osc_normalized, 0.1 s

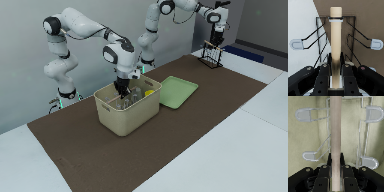R 493 -271 174, -22 -2 -97, 97 9 -22, 15. L 438 828 166, 0 -1 -100, -33 -94 0, 16. Camera 1403 -896 935, -61 55 -57, 67 75 0

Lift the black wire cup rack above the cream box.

[0.002, 0.000, -0.004, 0.000, 0.000, 0.000, 1.00, 0.000, -0.001, 0.040, 0.000, 0.000, 0.000, 1.00]
